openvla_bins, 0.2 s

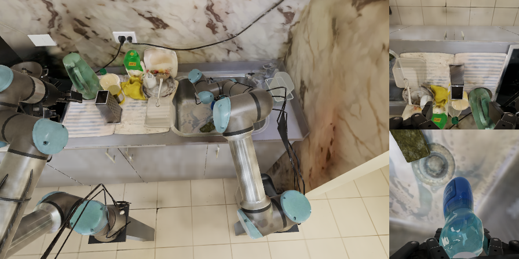R 158 -219 1371, 52 23 82, -37 -80 46, 61. L -468 -107 767, -2 3 100, -100 5 -2, 88. Camera 1257, -1 -50 -86

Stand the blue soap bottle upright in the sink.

121 130 133 128 127 123 63 128 128 128 128 128 128 255
